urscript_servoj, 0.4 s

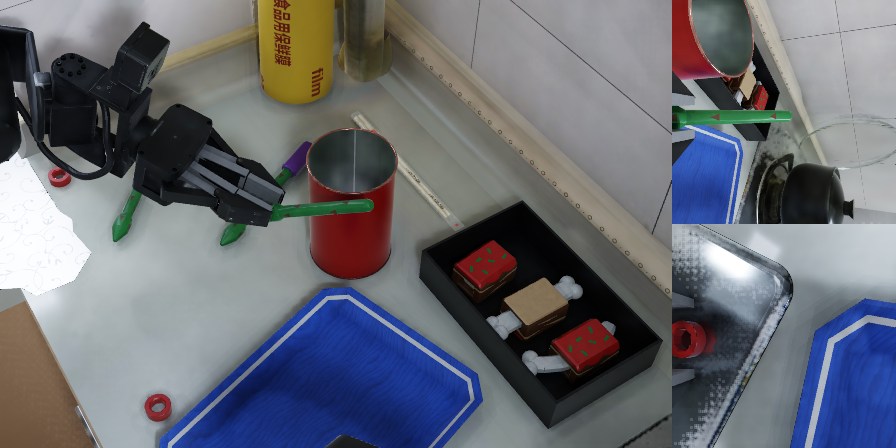R joints -68 -62 110 -137 33 55 72, 292 -232 26, 8 -15 -98, 87 50 0, 42. L joints 26 35 6 -127 22 16 -40, 362 159 130, 55 -79 -28, -82 -58 1, 17. Camera 90 -409 829, 35 55 -76, 85 -53 0
servoj([-1.1901, -1.0749, 1.9211, -2.3893, 0.5711, 0.9616, 1.2538]) # right
rq_move(156) # right
servoj([0.4573, 0.6095, 0.0989, -2.2086, 0.3777, 0.2790, -0.7067]) # left
rq_move(215) # left

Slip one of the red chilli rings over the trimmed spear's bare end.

servoj([-1.1867, -1.0720, 1.9213, -2.3856, 0.5705, 0.9621, 1.2510]) # right
rq_move(255) # right
rq_move(255) # left
